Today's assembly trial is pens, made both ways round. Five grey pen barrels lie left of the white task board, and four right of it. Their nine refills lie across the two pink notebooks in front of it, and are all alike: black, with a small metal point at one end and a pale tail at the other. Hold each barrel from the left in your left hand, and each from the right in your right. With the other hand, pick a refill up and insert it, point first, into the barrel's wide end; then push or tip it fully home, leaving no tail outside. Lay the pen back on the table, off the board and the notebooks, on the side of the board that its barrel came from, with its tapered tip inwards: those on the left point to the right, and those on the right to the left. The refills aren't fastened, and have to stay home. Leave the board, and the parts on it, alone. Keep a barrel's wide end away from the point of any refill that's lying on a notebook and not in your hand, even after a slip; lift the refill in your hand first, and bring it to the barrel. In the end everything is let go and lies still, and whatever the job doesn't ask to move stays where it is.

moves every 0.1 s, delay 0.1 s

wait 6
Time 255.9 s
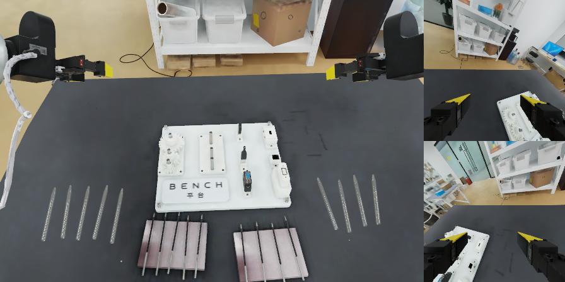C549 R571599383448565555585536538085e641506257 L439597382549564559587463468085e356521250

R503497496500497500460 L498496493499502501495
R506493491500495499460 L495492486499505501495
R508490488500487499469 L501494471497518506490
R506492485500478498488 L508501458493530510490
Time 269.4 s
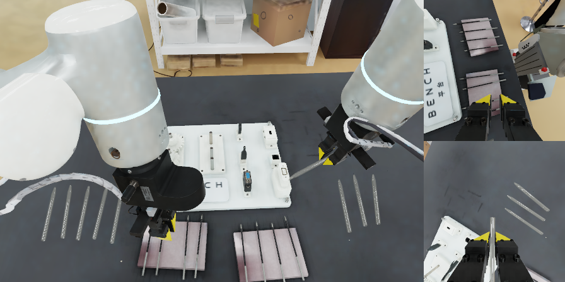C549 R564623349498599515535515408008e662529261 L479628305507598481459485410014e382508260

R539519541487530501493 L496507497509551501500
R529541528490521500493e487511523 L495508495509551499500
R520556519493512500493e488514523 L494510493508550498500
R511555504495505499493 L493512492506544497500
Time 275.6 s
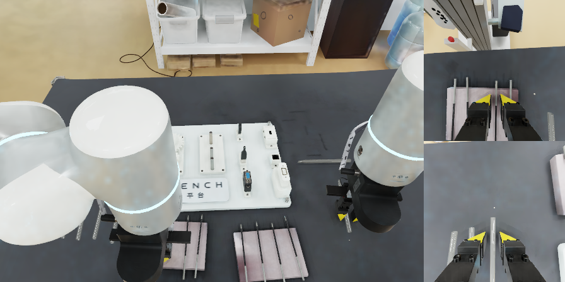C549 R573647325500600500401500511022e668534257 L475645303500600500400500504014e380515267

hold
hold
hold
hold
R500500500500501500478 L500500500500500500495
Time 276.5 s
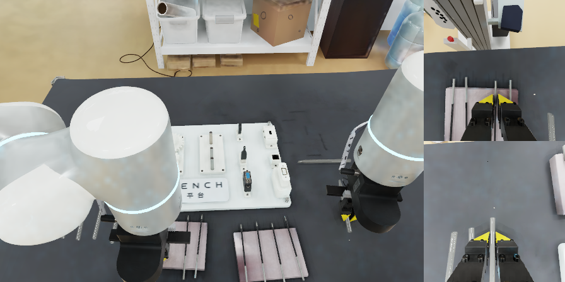C549 R573647325500600500401500511008e668534257 L475645303500600500400500503003e380515267

R500500500500500500493
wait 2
L500500500500500500505
R499493500500501500493 L500496500
R499486500499502500493 L500492500
R493472500498517500493 L501477501499498500500
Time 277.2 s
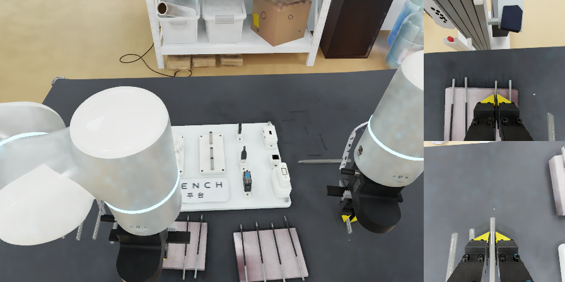C549 R573646323500600498401501513008e667533256 L474645303500600500400500503002e380514265

R487460503498532500493 L503463501499497500500
R480461505498542501493 L508445509496487499500
R477468504497548502493 L512434514493477500500
R478479502496550504493 L517440526489465498500
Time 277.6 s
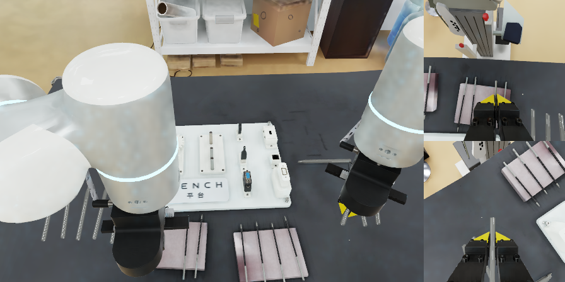C549 R567635322497600492427503569008e665528256 L475628303499599489401497483002e379511261

R478484501497550505493e493486496 L521451529486458495500
R479488499497550506493e494485493 L517467531485454493500
R481491497497550506493 L515476530485453491500
R480492495496550507493 L514480528485453490500
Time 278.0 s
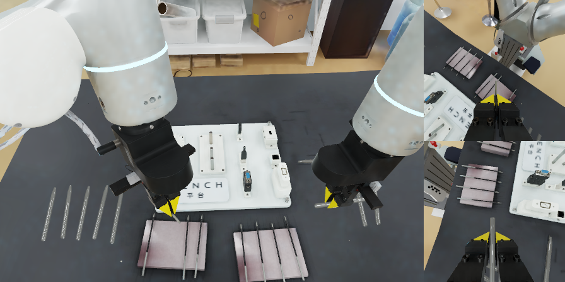C549 R557629322481598495497504600008e663524254 L485611313522594475432496427002e378510259

R479492493497549508493 L513480527486453490500
R475492493499548510493 L513478526489453489500
R473493490499546512493 L514479522490453489500
R473495487500540513493 L515479519490454488500
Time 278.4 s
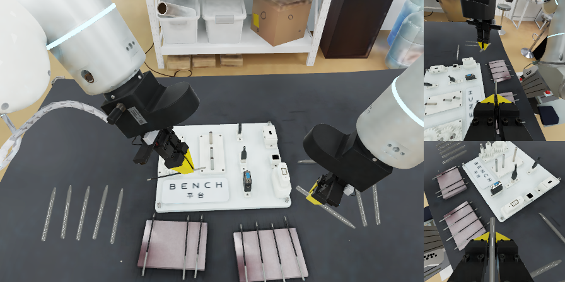C549 R545624322467594513566513574008e664523252 L492601327552584487497487401002e373511257

R473496488502535513493 L517479518490455488500
R472497488503528515493 L519478517490456487500
R471497490504523517493 L521477517491456485500
R469497493506515519493 L525480514493458484500
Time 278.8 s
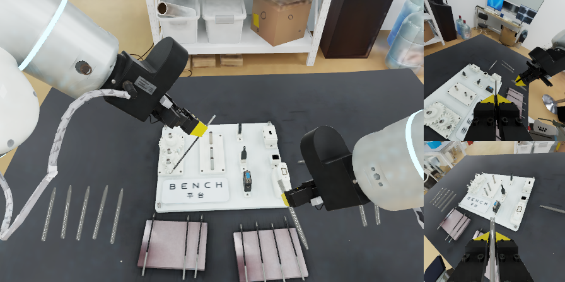C549 R531618317456583536587529540008e665527255 L498590340567571521558468425002e374509255

R464493497509507522493 L529486511494461483500
R462492501509501520493 L531506497496473487500
R461492503508499518493e508567532 L531524486499483492500
R468492503505499512493 L523529483498492497500
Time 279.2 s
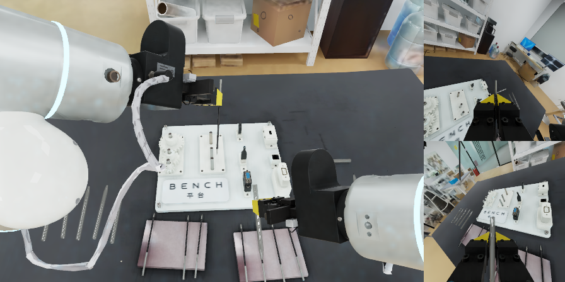C549 R516615314438563547578546542008e668543264 L506586346564557551577451459002e383509261

R477495503502499506493 L517527482
R489496503 L506511492
R495497501e501511503 L502504497
R499498502e503508500
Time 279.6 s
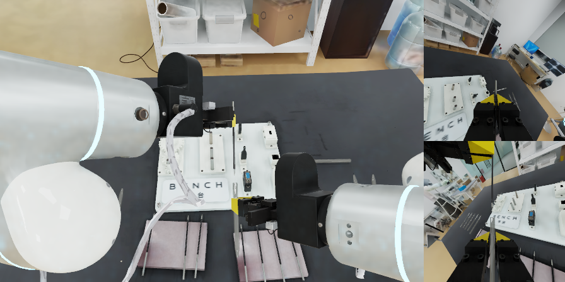C549 R510615315435559548576549544008e667553269 L510592342564559550577451460002e389510267

hold
hold
hold
hold
hold
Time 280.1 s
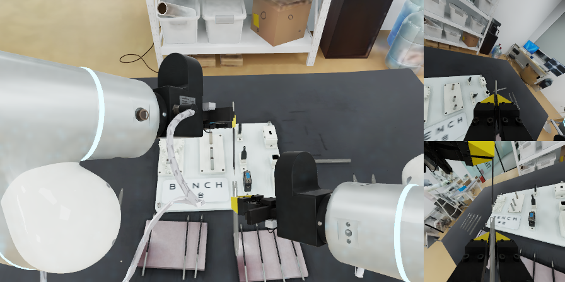C549 R510614315434558548575549543008e668555269 L510592342564559550577451460002e389510267

hold
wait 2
L499502498
L499504496
L499506494
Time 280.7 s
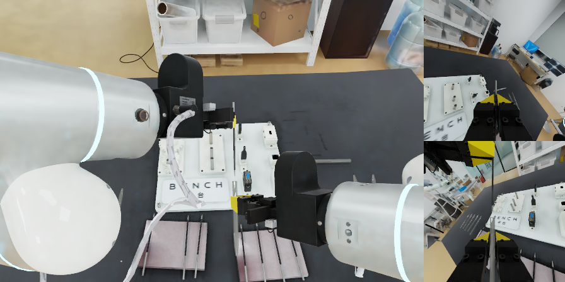C549 R510614315434558548575549543008e668555269 L510593341564559550577451460002e389511267

L500506494
L500506495
L499505496
L499504497
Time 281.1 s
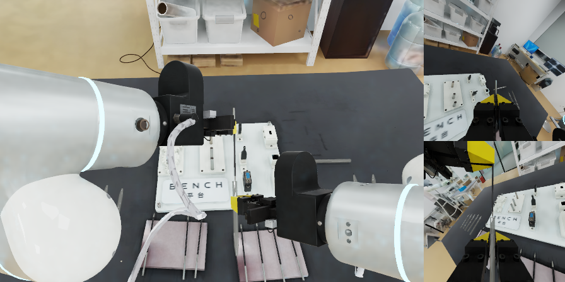C549 R510614315434558548575549543008e668555269 L511594339564559550577451460002e390511268

L499504497
L499504496
L499505495
L499504497
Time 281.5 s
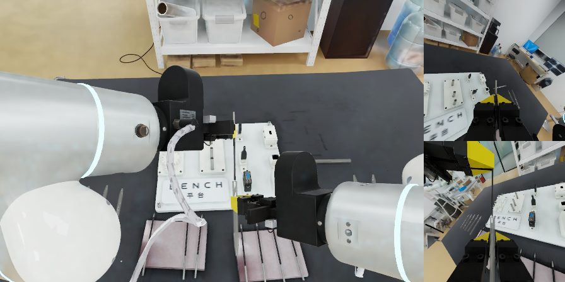C549 R510614315434558548575549543008e668555269 L510595337564559550577451460003e390512268

L499503499
hold
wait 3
L500506493
L501512486
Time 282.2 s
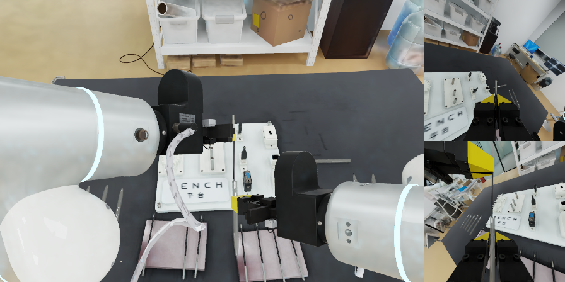C549 R510614315434558548575549543008e668555269 L510596337564558551577451460002e390513270

L502520476
L501524473
L501523475
L501521478
